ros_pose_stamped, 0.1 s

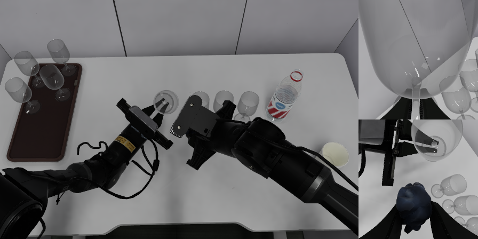R 282 -31 280, 49 37 -79, 81 -53 25, 27. L 388 46 207, 82 -57 -7, -54 -73 -41, 7. Camera -4 1 866, 47 0 -88, 0 -100 0
right_pose: {position: {x: 0.2819, y: -0.0306, z: 0.2801}, orientation: {x: -0.813, y: -0.481, z: -0.325, w: 0.037}}
right_gripper: {position: 0.0270}
left_pose: {position: {x: 0.3882, y: 0.0460, z: 0.2071}, orientation: {x: 0.637, y: -0.360, z: 0.679, w: 0.061}}
left_gripper: {position: 0.0069}

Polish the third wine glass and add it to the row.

right_pose: {position: {x: 0.2945, y: -0.0184, z: 0.3003}, orientation: {x: -0.803, y: -0.467, z: -0.366, w: 0.050}}
right_gripper: {position: 0.0000}
left_pose: {position: {x: 0.3823, y: 0.0423, z: 0.1917}, orientation: {x: 0.642, y: -0.378, z: 0.664, w: 0.058}}
left_gripper: {position: 0.0000}
